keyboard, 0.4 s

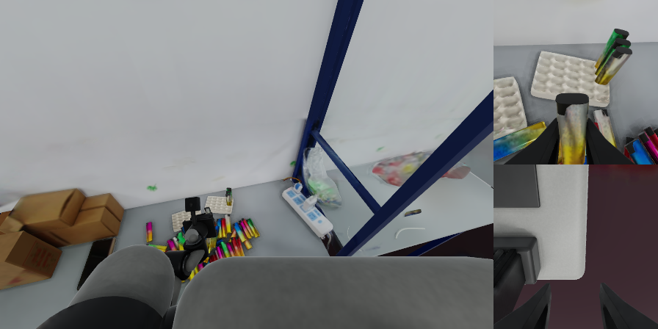R 260 884 2, 0 100 -1, 100 0 0, 38. L -142 620 344, 12 53 84, 98 -21 0, 19. Base. Camera 717, 0 72 70, 100 0 0

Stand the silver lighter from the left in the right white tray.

R> x1 L> d49 f9 w35 i13 l1 x5
